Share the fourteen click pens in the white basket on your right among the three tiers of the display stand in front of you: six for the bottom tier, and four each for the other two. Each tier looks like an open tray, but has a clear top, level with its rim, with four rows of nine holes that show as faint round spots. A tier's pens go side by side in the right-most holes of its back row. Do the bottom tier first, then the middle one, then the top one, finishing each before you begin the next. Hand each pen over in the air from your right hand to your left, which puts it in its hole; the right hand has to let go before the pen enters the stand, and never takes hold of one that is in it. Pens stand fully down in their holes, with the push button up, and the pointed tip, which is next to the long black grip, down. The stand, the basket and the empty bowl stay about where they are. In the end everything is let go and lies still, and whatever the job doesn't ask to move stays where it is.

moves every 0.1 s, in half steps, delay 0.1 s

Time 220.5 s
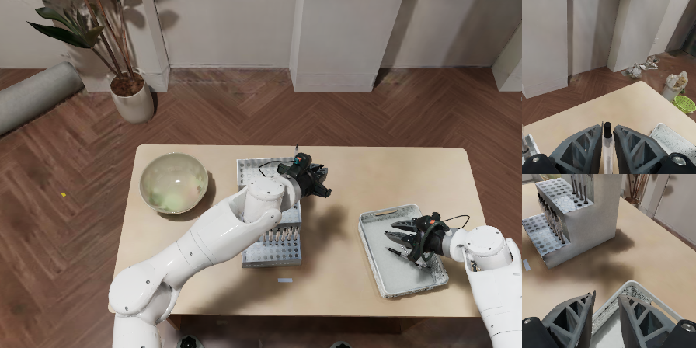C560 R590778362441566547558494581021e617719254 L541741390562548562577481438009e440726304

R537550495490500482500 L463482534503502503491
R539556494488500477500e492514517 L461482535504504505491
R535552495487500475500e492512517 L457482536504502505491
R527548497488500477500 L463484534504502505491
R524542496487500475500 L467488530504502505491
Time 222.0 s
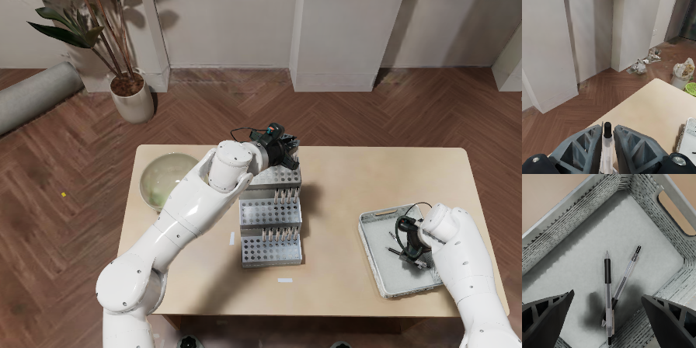C560 R608804359496598517553488584066e607719271 L524734407563549561571497430009e437715304

R501506502492498486500 L495500509503502503491
R509510500489500479500 L496500511504504505491
R501508502492498486500 L496500511
R499506503492498486500 L496500511503502503491
R507510501487500480500 L499502512505504502491
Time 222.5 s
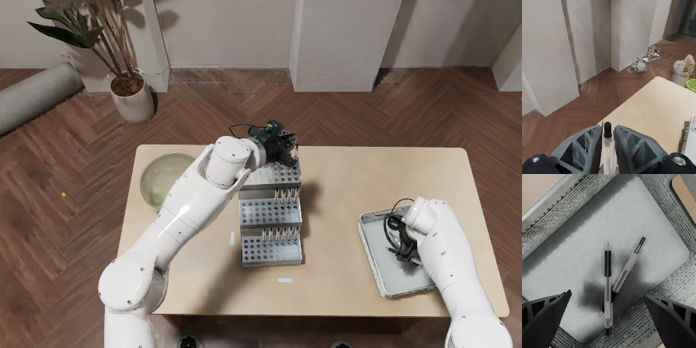C560 R609807359509599509550488586069e602719277 L523734409563549561569500428009e439713305

R499508503491500484500 L498502510
R495502504498500495500 L498502505
hold
hold
hold
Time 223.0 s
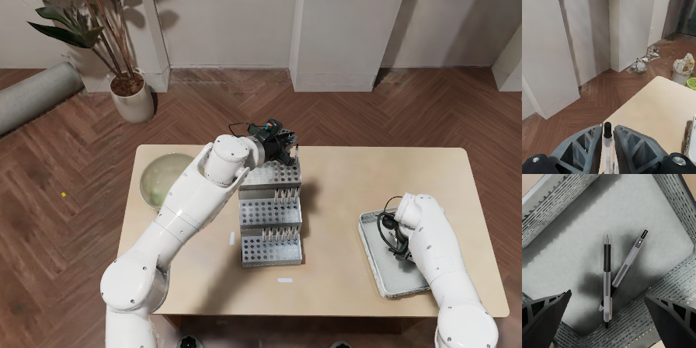C560 R609808359516599504549488586069e598719281 L523734410563548561568502427009e440713305

hold
R504518498500500500460 L502506499
R508536499500500500460 L502514499
R507550495500500500463 L502520499
R505554496500500500482 L498522501
R503548497498500501493 L498524501
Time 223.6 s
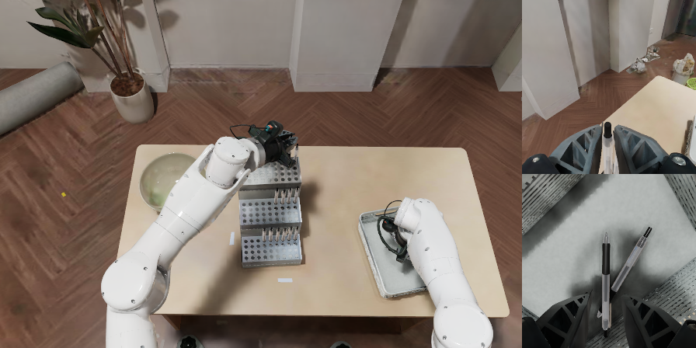C560 R611815359517598505549487586023e597722282 L523736410563548561568502427009e440714305

R504540498 L498526501
R503534501 L498532501
R502532499 L496536502
R502526499 L496538500
R500522500 L496536500
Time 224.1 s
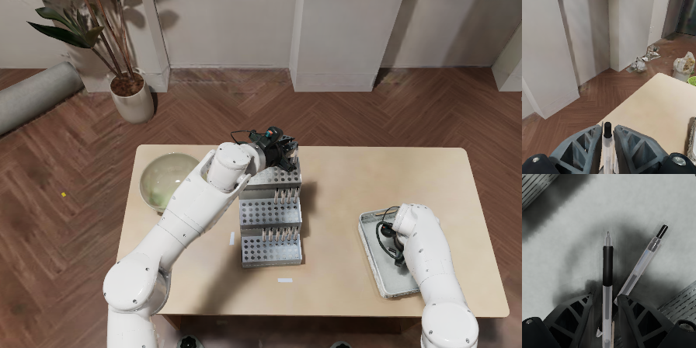C560 R613823359517598504549488586019e594728284 L524742410564548561568502427009e440716305

R500514500 L498526501
R497508499 L498518501
R498502501501500502481 L498512501500498500514
R498498501501500502481 L498510501500498500507
R498482501500500500492 L492496492
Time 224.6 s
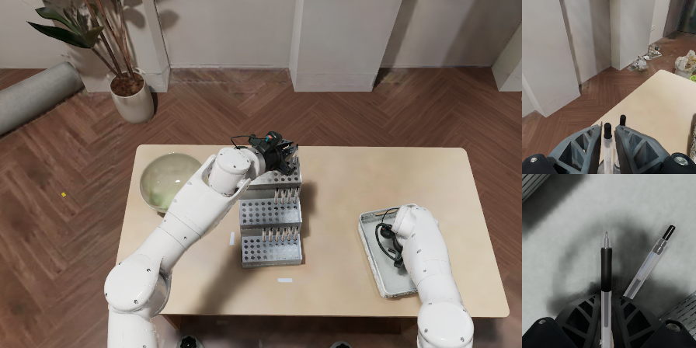C560 R613826359517599504549488586009e593729284 L523747411563548561569503427015e439718305

R498466501500500500493 L485484487
R500446504502500499493 L477470482
R500436504 L474458476
R498420505 L472450477
R496408506 L475448478
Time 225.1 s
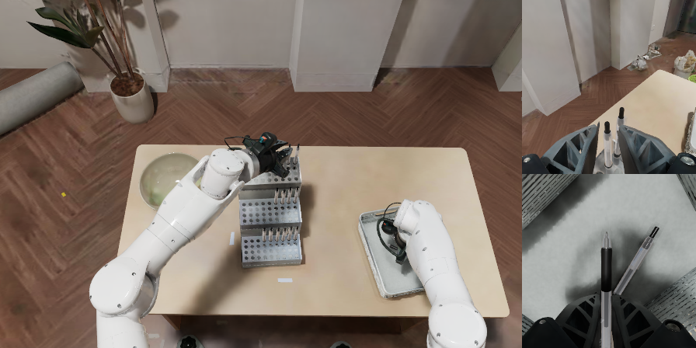C560 R611815359517599504549489587008e596723283 L519741406563548561569502427016e432717303

R499416507 L485468487
R501436506 L494486496e495506498
R502454504
R502464504
R501474502 L502504499
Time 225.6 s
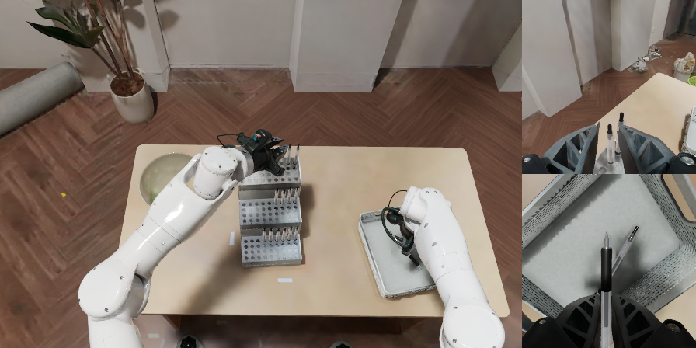C560 R610799359517599504549488587008e599715281 L516735404563548562569503428016e429717302

R503480501
R502482499
R502482499
R502484499
R503484501
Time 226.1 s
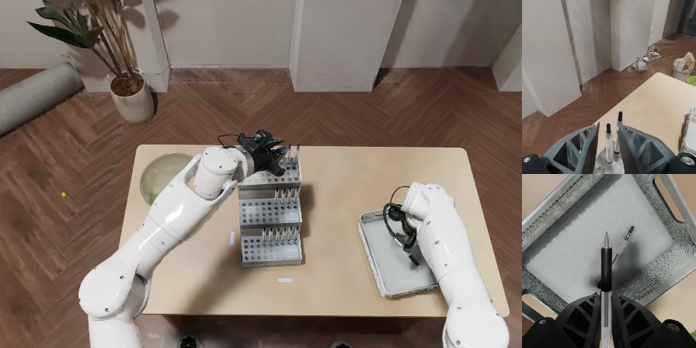C560 R610794359517599505549488587008e599713280 L517736404563548561569502427016e429717302

R503484501
R503488501
R502494499
hold
hold
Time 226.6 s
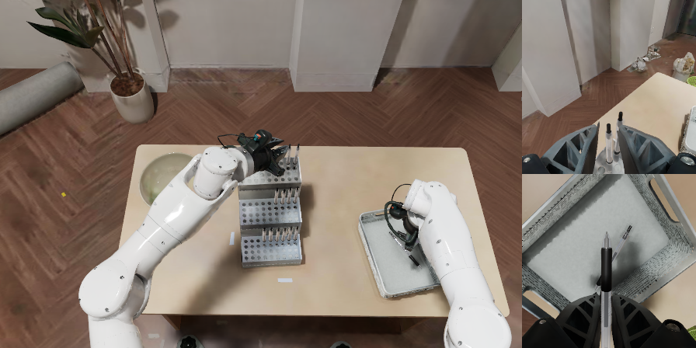C560 R610792360517599505549488587008e600711280 L516736404563548561569502427016e429717302

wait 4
R500500500492454497493 L512500482497504499508
R500500500483408496493 L524502465497506497508
R500498500481394495493 L536502453497506497505
R501498502482394495493 L540506447495506498500
R498498501482394495493 L547508442495506498500
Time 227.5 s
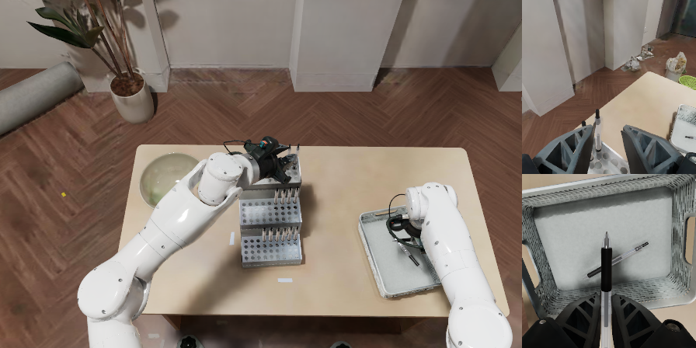C560 R611792359517599504487498599008e600710280 L522736397566549558566500425024e428718302

R498498501483394496493 L546510445497506497500
R500498500483394496493 L545510449497508497500
R500498500482394495493 L543512455496508495500
R487494501501430502493 L540510461494506496500
R474490505520466511493 L537512464495506498500
